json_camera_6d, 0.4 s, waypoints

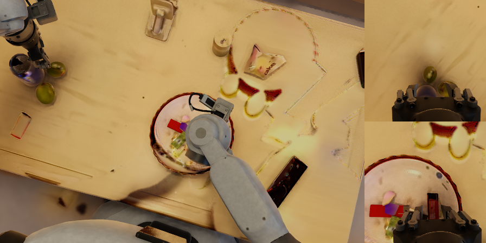R 80 48 1239, 11 6 99, 91 39 -12, 39. L -355 -169 1173, 0 18 98, 35 92 -17, 59. Camera 1266, 0 -18 -98
{"right": {"position": [0.080, 0.048, 1.239], "rotation": [0.399, -0.917, 0.016, 0.911, 0.395, -0.122], "gripper": 0.039}, "left": {"position": [-0.355, -0.169, 1.173], "rotation": [0.938, -0.340, 0.061, 0.345, 0.923, -0.167], "gripper": 0.059}}

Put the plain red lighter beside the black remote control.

{"right": {"position": [0.080, 0.047, 1.240], "rotation": [0.397, -0.918, 0.009, 0.911, 0.393, -0.125], "gripper": 0.000}, "left": {"position": [-0.355, -0.169, 1.173], "rotation": [0.939, -0.339, 0.061, 0.345, 0.923, -0.169], "gripper": 0.060}}
